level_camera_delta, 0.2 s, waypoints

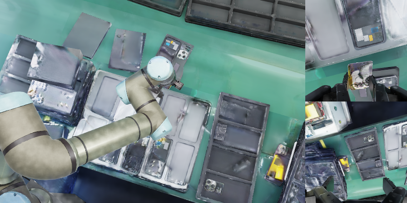R 249 961 -79, 27 88 38, -83 1 56, 88. L 65 1297 450, 14 97 21, -83 0 56, 38. Camera 1383, 0 96 27, 100 0 0

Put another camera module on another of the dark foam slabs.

L459497567501479500490
